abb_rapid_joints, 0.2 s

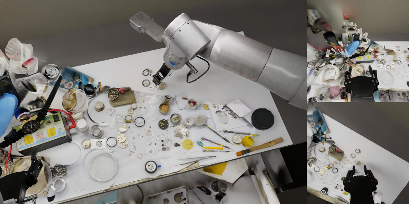R joints 62 18 -62 -61 113 67 -57, 561 -110 66, 23 7 -97, 29 -96 0, 37. L joints 10 39 -10 -124 -50 58 12, 460 311 160, 81 -10 -58, -14 -99 -3, 70. Camera 194 105 847, 36 -18 -92, -45 -90 0
T_ROB_R: MoveAbsJ [62.3,17.9,-62.5,-60.9,113.4,67.1,-56.6], vmax, fine, tool0;
T_ROB_R: g_MoveTo 37.0;
T_ROB_L: MoveAbsJ [10.4,39.2,-10.3,-124.5,-50.2,57.7,11.5], vmax, fine, tool0;
T_ROB_L: g_MoveTo 70.0;

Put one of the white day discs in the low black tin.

T_ROB_R: MoveAbsJ [64.3,16.5,-66.8,-58.0,107.6,68.2,-47.3], vmax, fine, tool0;
T_ROB_R: g_MoveTo 25.7;
